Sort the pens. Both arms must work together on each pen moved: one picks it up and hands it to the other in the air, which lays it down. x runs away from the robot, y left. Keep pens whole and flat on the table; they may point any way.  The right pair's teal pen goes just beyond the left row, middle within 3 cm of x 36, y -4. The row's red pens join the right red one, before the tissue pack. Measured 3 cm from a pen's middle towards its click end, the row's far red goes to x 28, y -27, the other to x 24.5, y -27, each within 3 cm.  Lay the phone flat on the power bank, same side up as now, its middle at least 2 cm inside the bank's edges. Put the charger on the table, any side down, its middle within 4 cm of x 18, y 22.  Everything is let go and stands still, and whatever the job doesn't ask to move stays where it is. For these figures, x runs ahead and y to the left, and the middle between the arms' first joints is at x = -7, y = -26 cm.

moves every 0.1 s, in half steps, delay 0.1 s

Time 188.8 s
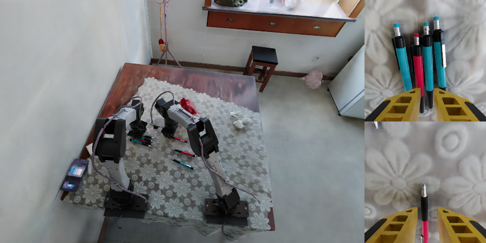C556 R490739388501600502530498595021 L450738381503600505535494593014

R488416514513500510500 L496516486494498502500
R490426513512500508500 L497514488
R491438510510500509500 L496516486494500500500
R491446510509500507500 L496522480490500502500
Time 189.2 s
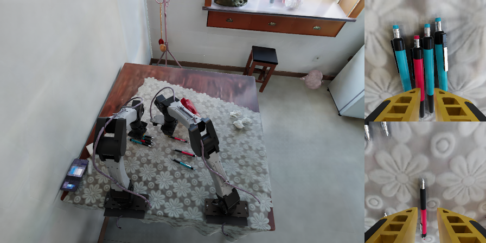C556 R489733389500600503530497595021 L450739381502600504535495594014

R492450508509500507500 L498522479492500501500
R493452509509500507500 L499518481492498501500
R492456508509500507500 L499518483492500501500
R494456507509500507500 L499520483491500499500
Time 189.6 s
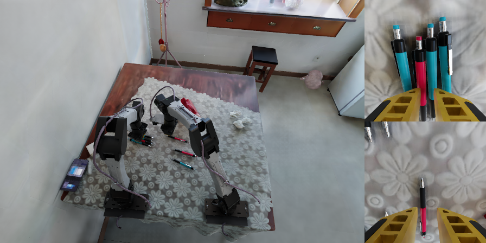C556 R489732389500600503530497595021 L450741380502600502535497594014

R494456507509500507500 L497520484491498499500
R494456507509500505500 L500520485491500499500
R496456506509500505500 L500520485491500499500
R494456507509500507500 L500520485491500499500
R494456507509500507500 L500520485491500499500
R494456507508500508500 L500520485491500499500
R494456507508500508500 L500520485491500499500
R494456507509500507500 L500520485491500499500
R496456506509500505500 L500520485491500499500
R496456506509500505500 L500520485491500499500
R494456507509500507500 L500520485491500499500
R494456507509500507500 L500520485491500499500
R494456507508500508500 L500520485491500499500
R494456507508500508500 L500520485492500501500
R494456507509500507500 L500520485491500499500
R496456506509500505500 L499520483491500499500
R496456506509500505500 L499520483491500499500
R494456507509500505500 L500520485491500499500
R494456507509500507500 L500520485491500499500
R492456508509500507500 L500520485491500499500
R494456507508500508500 L500520485491500499500
R494456507508500508500 L500520485491500499500
R494456507509500507500 L500520485491500499500
R496456506509500505500 L500520485491500499500
R496456506509500505500 L500520485491500499500
R494456507509500507500 L500520485491500499500
R494456507509500507500 L496516476489500500500
R496456506508500508500 L493514468487500501500
R496456506508500508500 L492512465485500500500
R494456507509500507500 L491512469487500501500
R496456506509500505500 L491512469487500501500
R496456506509500505500 L491512469487500501500
R494456507509500507500 L494514476489500500500
R494456507509500507500 L497516482491500499500
R494456507508500508500 L498518486494500500500
R496456506508500508500 L502520488
R494456507509500507500 L500520485494500500500
R496456506509502505500 L500520485494500500500
R496456506509502505500 L498520486493500499500
R494456507509502507500 L497520484491498499500
R494456507509502507500 L500520485492500501500
R496456506508502508500 L500520485494500500500
R494456507508502508500 L500520485493500499500
R494456507509502507500 L497520484491500499500
R496456506509502505500 L499520483492500501500
R496456506509502505500 L500520485492500501500
R494456507509502507500 L500520485491500499500
R494456507509502507500 L498520486494498500500
R496456506508502508500 L500520485494500500500
R494456507508502508500 L499520483491500499500
R494456507508502508500 L499520483491498499500
R496456506509502505500 L499520483492500501500
R496456506509502505500 L500520485492500501500
R494456507509502507500 L499520483491500499500
R494456507509502507500 L497520484491498499500
R496456506508502508500 L497520484492498501500
R496456506508502508500 L500520485492500501500
R496456506509502505500 L499520483491500499500
R496456506509502505500 L497520484491500499500
R496456506509502505500 L499520483492500501500
R494456507509502507500 L500520485492500501500
R494456507509502507500 L495516474489500500500
R496456506508502508500 L490514467485498500500
R494456507508502508500 L491512463485500500500
R494456507508502508500 L490512467487500499500
R496456506509502505500 L490512467487500501500
R496456506509502505500 L491512469487500501500
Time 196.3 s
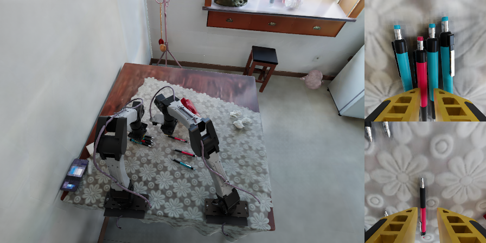C556 R489732389500600503530497595021 L450741380502600502535498594014

R494456507509502507500 L494514474489500500500
R494456507509502507500 L497516482491500499500
R496456506508502508500 L498518486494500500500
R496456506508502508500 L502520490
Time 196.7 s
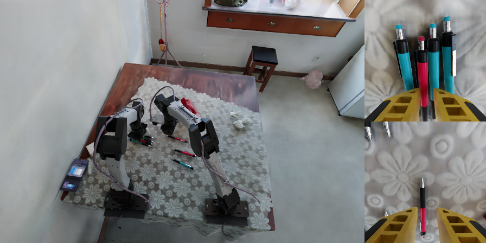C556 R489732389500600503530497595021 L450742380502600501535498594014

R494456507509502507500 L502520488494500500500
R496456506509502505500 L501520487494500500500
R496456506509502505500 L499520487494500500500
R494456507509502507500 L499520487494500500500
R494456507509502507500 L499520487494500500500
R494456507508502508500 L499520487494500500500
R494456507508502508500 L499520487494500500500
R494456507509502507500 L499520487494500500500
R496456506509502505500 L498520486494500500500
R496456506509502505500 L499520487494500500500
R494456507509502507500 L499520487494500500500
R494456507509502507500 L499520487494500500500
R494456507508502508500 L498520486494500500500
R496456506508502508500 L499520487494500500500
R494456507509502507500 L499520487494500500500
R496456506509502505500 L498520486494500500500
R496456506509502505500 L498520486494500500500
R494456507509502507500 L498520486494500500500
R494456507508502508500 L499520487494500500500
R494456507508502508500 L499520487494500500500
R494456507509502507500 L500520485494500500500
R496456506509500505500 L499520487494500500500
R496456506509502505500 L498520486494500500500
R494456507509502507500 L498520486494500500500
R494456507508502508500 L498520486494500500500
R494456507508502508500 L500520485494500500500
R494456507509502507500 L494516476489500500500
R496456506509502505500 L491514469487500501500
R496456506509502505500 L491512463485500500500
R494456507509502507500 L490512467486500502500
R494456507508502508500 L491512469487500501500
R496456506508502508500 L492512471487500501500
R494456507509502507500 L496512480491500499500
R496456506509502505500 L498514486494500500500
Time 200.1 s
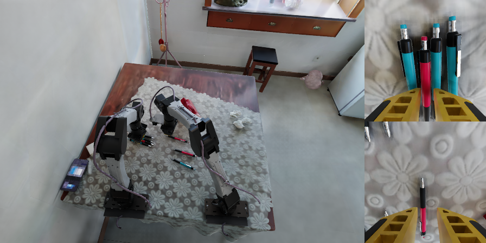C556 R489732389500600503530497595021 L449742379502600500535500594014

R496456506509502505500 L501516491496500500500
R494456507509502507500 L504518494497500499500
R494456507508502508500 L505518496
R494456507508502508500 L504518494
